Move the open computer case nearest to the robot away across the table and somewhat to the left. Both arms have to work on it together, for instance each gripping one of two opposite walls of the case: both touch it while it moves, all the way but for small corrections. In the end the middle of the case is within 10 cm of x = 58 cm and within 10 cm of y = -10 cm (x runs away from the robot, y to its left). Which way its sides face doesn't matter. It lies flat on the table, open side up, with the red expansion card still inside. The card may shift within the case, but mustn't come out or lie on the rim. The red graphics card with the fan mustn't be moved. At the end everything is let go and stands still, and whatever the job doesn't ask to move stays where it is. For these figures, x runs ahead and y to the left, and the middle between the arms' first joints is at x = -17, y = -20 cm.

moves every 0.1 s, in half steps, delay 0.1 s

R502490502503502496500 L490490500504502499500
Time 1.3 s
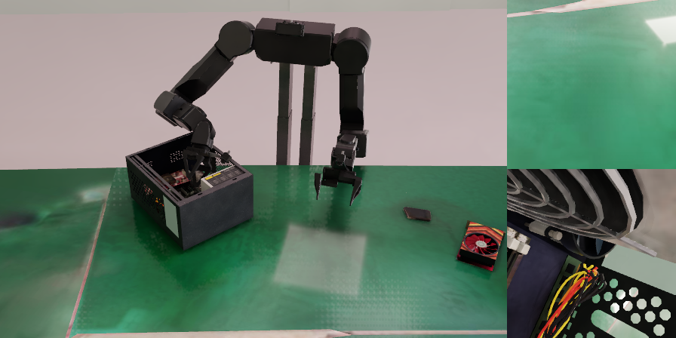C534 R453774635478562425487422439099e420753734 L564772608475537410404498526099e604784716

R502478502503504492500 L480476496507506495500
R501448506505508485493 L446442492516514491494
R506422509506512477493 L414410493523520486494
R507402505502514476492 L397388488517524487493
R510408510505512474495 L392402493518524489500
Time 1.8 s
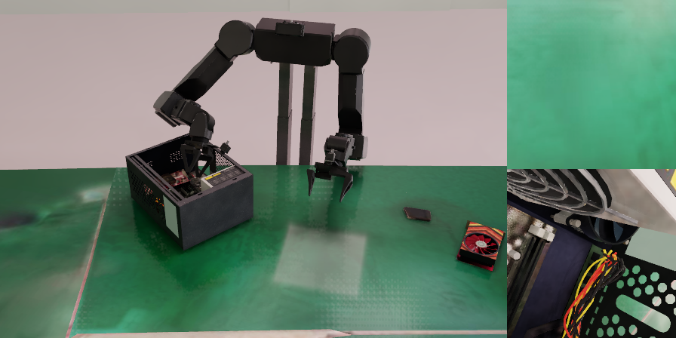C534 R454768640483574435472433431091e419751732 L554767608472559424406500535093e601782701

R509414516506514477492 L391426495521522487493
R506418521506514479495e440408485 L388436492521522485495
R505422531506512479493e419366500 L382460491521524483493e648256207
R492430547512512488495 L415486485518524456500e609232233
R509446552511510484493 L407506485522522459493e507282312
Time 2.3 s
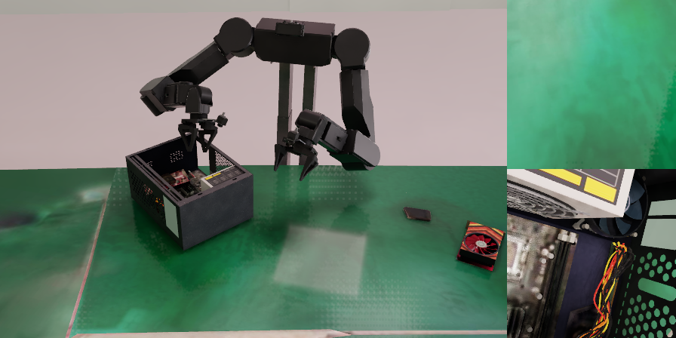C534 R456750648495584446446453431078e409735729 L526749609460571442416495553082e599764662

R529458556510506479495 L395506483516520466500e436350383
R523480565510510479493e475438540 L400504478506516479493
R514490568509512481495 L390516493508518489500
R518514570514510480493 L389522494505518495494
R525530567512510476495 L393514485502516498500e422456482
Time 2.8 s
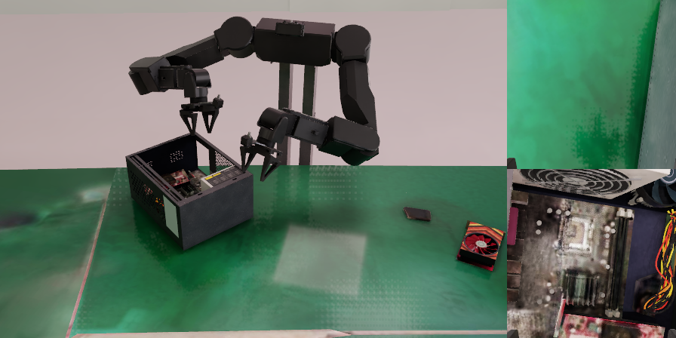C534 R460745662507590458429475434067e402718737 L499749609463583459428502570071e588736638

R519534562514510478493e488450555 L405518485502516500494e434456484
R512532557513510482500e487438549 L416516479492514499500
R504526547510508488495 L431522486498508502495
R510522536508506487500 L443524492500508500500
R509516528508502491500 L465518492
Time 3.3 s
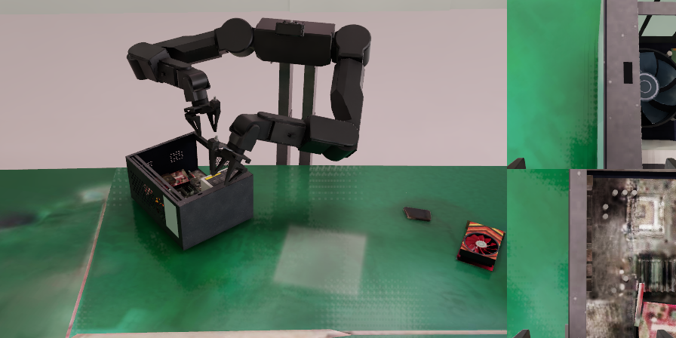C534 R464753675522592466420497440057e400710748 L475752608453581465440500580063e572731636

R505508517503502496500 L482512489500500498500
R503502509 L492504490e495478493
R505500507 L497500493e499478492
R504498503 L504496491494500497500
R504498503 L506500489
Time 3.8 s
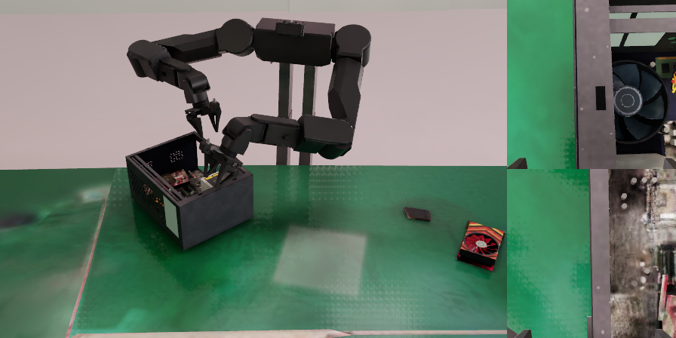C534 R465754678524592468419501441056e400709750 L470754608451581467442498581062e569729636

R504498503 L505502493
L505502493
L505500493
L505500493
L505502493
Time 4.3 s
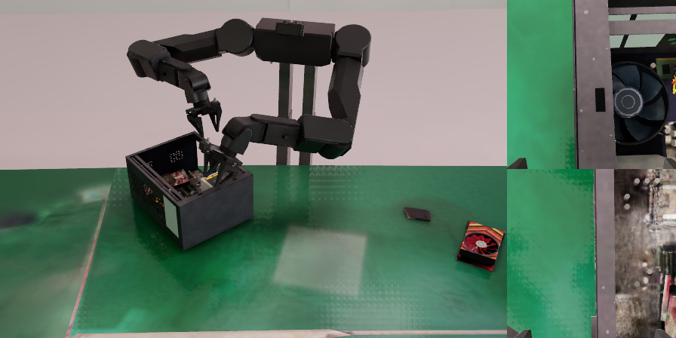C534 R466754678524592469419501441056e400709750 L470754608451581467442499582062e569729636

L505502495
L505502495
hold
hold
hold
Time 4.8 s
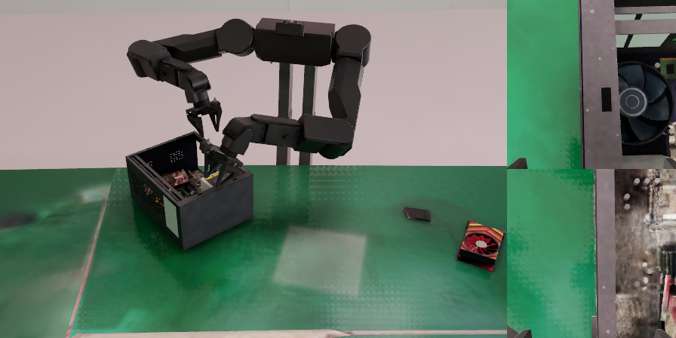C534 R466754678524592468419501441056e400709751 L471754607452581466442500581062e569728636

hold
R494512499 L495512493
R490526498500498500500 L488522486500498500500
R487552506 L481546482
R481568505504500501500 L472564487502496498500
R484566511506500499500 L468562498
R482554507504504501500 L472560507507502497500
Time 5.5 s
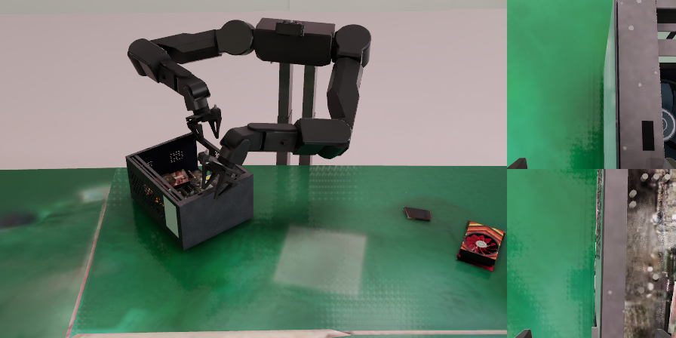C534 R465763679526591467422500438056e400709752 L469761601453580463439501579062e566729637

R487538504 L483540505
R491526503 L487526506
R492514499 L483516513
R494510499 L482512519
R494508499 L484508520
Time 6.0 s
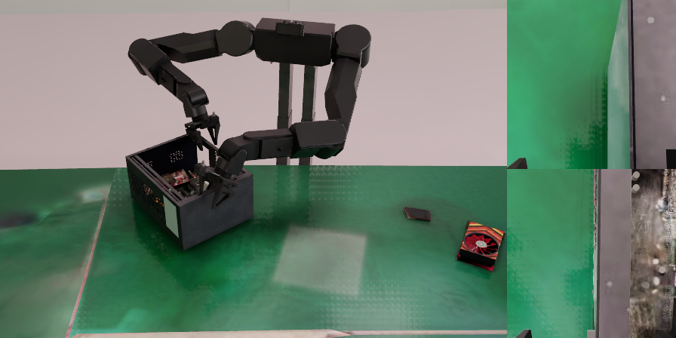C534 R464769680525591468421500439056e400709753 L467767598454581463438501579062e563730638

R494506497 L486508520
R494506497 L486508520
R494506497 L489504516
R496504497 L492500509
L497500504
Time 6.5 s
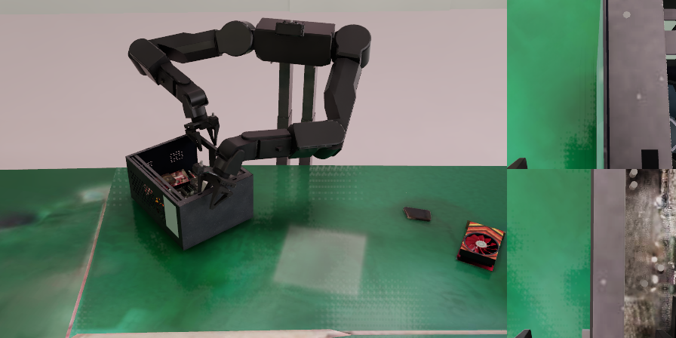C534 R463770680525591468421500439056e400709753 L466768600454581464439500579062e562731639

L497500504
hold
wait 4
R500500500500500500460 L500498502500500502460
R500500500500500500460 L500498502500500502460
R500500498500500500460 L500500500500500500460
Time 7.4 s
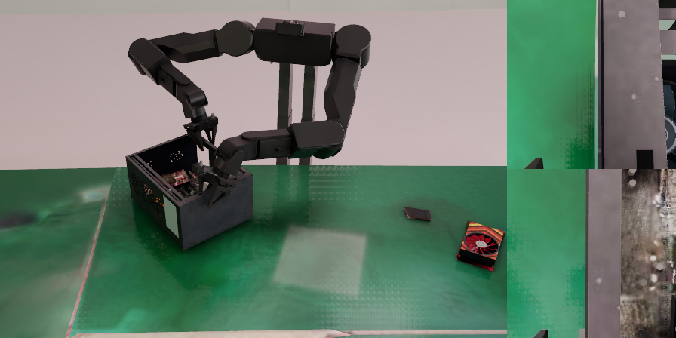C534 R463770680525591468420500439030e400709753 L466769601454581465439500579037e562731639

R500500498500500500480 L500496498500500500473
L500496498500500500490
L503496494
L503496494
L503498494
R498486500 L503486496
R498474500 L502474498
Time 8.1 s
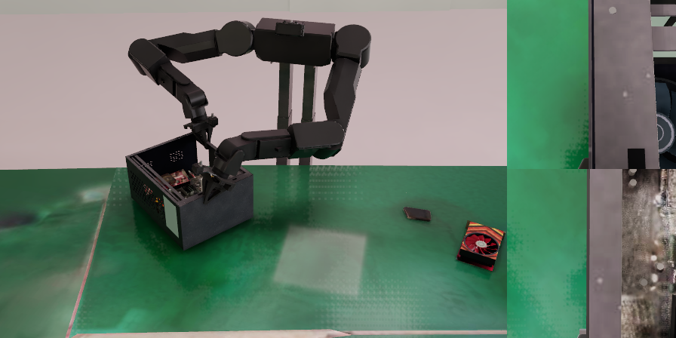C534 R463770680525592468420501439004e400709753 L465769601453581465440499580004e562731639

R502454498 L500454498
R501436496 L496432497
R502422486491496503496 L498416489495500505496
R504418478487496504496 L500402480490500508496
R507422463485494503497 L510394465488498510496
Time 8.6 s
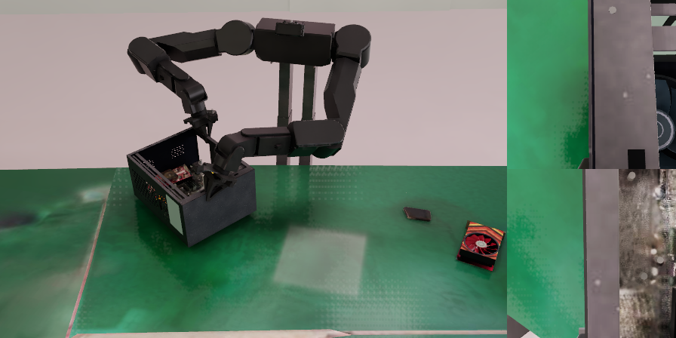C534 R463764682526593475421506439004e400708752 L467767604458586470439498579004e562730638

R513426451483492503497 L521386453486494512496
R520436434482490501496 L534386437483492513496
R521444427482488499496 L541390428485490516496
R515452440484490499496 L529400442487492516496
R516458442484490499496 L530408446487492514496
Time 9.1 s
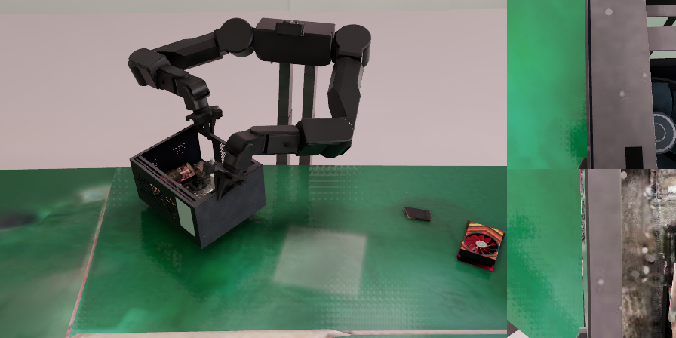C534 R467758674527594478425506434004e401715743 L477762596462586467433499574004e569727636

R517458440486488501496e502496443 L534414445487490514496
R522458431484486501496e504490432 L544412435485488514496
R523460427484486499496 L549412431485488514496
R526460425486486500496 L549412431485488514496
R525458427486488500496 L547412431485488514496
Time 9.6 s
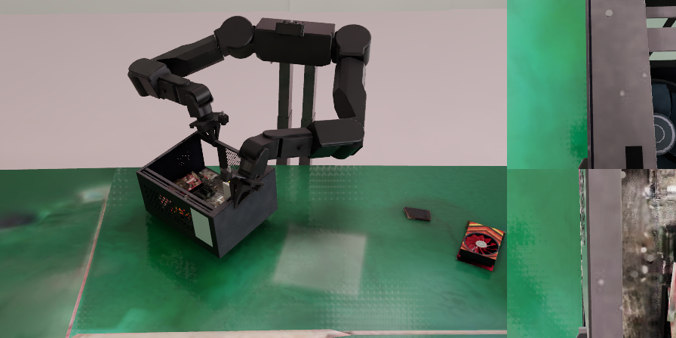C534 R471757663530593480433506426005e403718729 L490762586466586463426500567004e577727634

R526458425484488499496e510474431 L547412431485488514496
R524458425484486499496e508460430 L545412431485488514496
R518452424486486501496 L543410432487488514496
R522454421486488500496 L545410429486486512496
R527454417486488498496 L551412428486486512496
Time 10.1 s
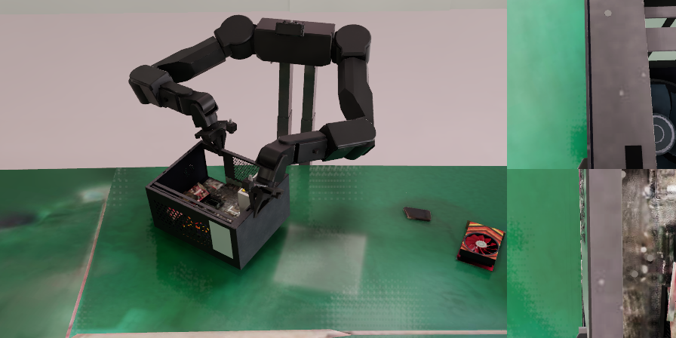C534 R477758649532593483442505419005e407717714 L504762576470586459419500559004e585726633

R526452421486488498496e518458432 L547410429486488512496
R525448419486488498496e518446432 L545404429486488512496
R521444416486486500496 L546402427483486513496
R523446417484488499496 L546402427483486513496
R529446416484488497496 L550402426484486511496
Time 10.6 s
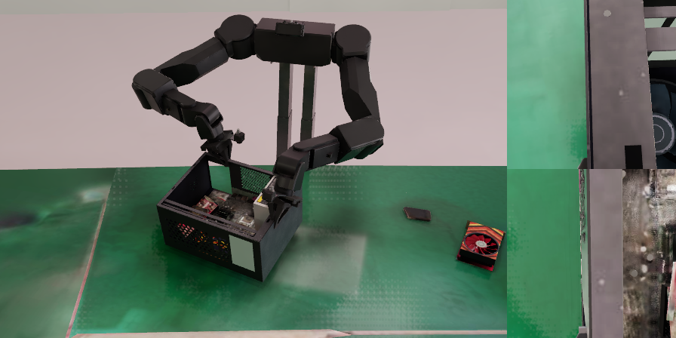C534 R482759636534593488451506413005e413714699 L518763566476586456413501549004e591725633

R528444414487488496496e534450435 L552402426484486511496
R525442415486488498496e534442437 L548402427484486511496
R526438413486488500496 L548398425484486511496
R527438407484488497496 L551396422482486511496
R528438414487490496496 L549398428484486511496
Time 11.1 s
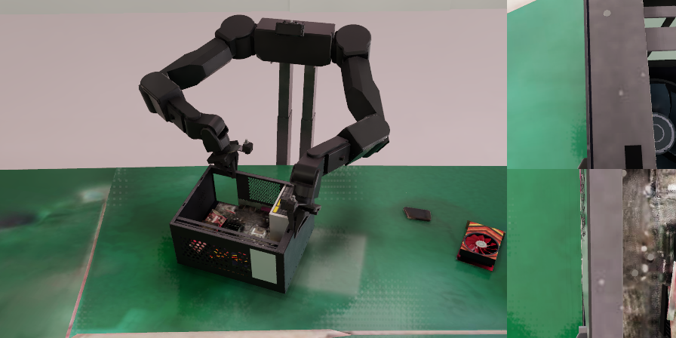C534 R488760621536593492462506408005e422710684 L531764556481586453408502539004e595722632

R530438410487490496496e551450440 L554400426484484511496
R529436406484488497496e560444438 L552400424484484511496
R522432421486492498496 L538398434484488511496
R524430425487492496496 L538396436482488511496e504460491
R524432423487490496496 L538398436482488511496e502460490
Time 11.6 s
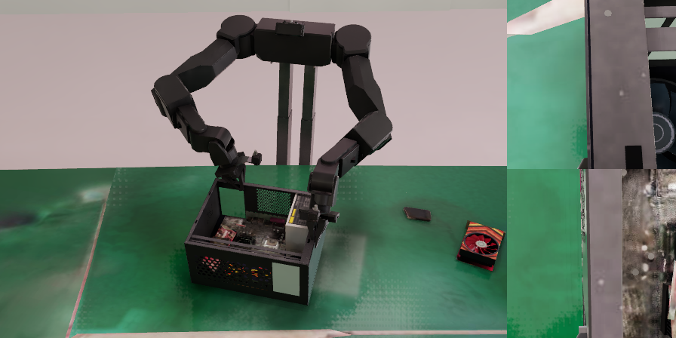C534 R494761607537593495472506404005e435706671 L544764546487586451404502529004e596719632

R520436422486494498496 L538406436484488509496
R519440428487496496496 L531408441484490507496
R512444445487498496496 L515414450482492509496
R506448454489500496496 L506422456482494509496
R500456467489500496496 L494430464484498509496
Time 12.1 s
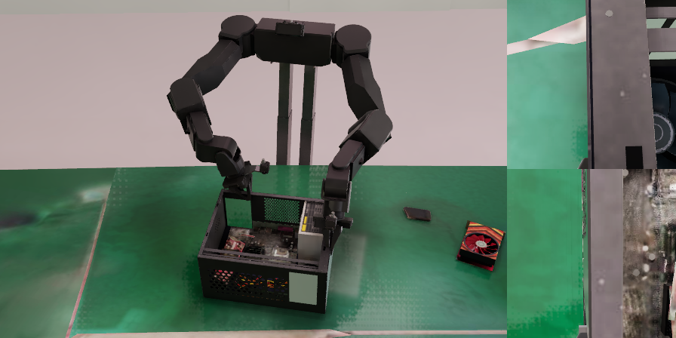C534 R499763597537593497479505402004e448705663 L553765540490586450402502522004e596717631

R501464472489502496496 L493438468484500507496
R504470476489502494496 L491446472486500508496
R505480481491500494496 L492456474486500508496
R507484483493500495496 L494462477489500506496
R507486485493502495497 L494466479491500506496
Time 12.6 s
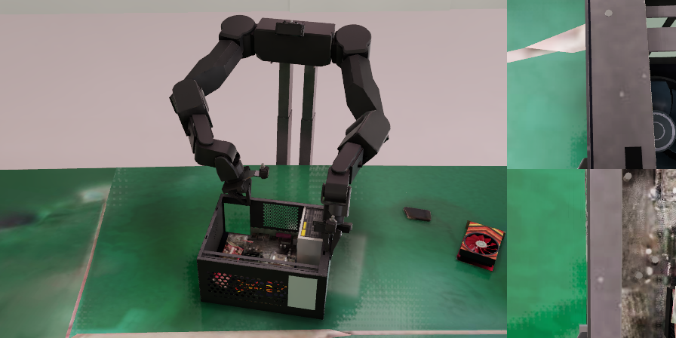C534 R498766596537593495480503402004e450706662 L552767538489584447402501522004e594718631

R505484485493502495497 L495472481491498506496
R506486487495500495497 L499476482493498505496
R506482487495500495497 L499476486495498505496
R504484487495502495497 L500478486495498505496
R504488489497502495497 L500484486495498503496
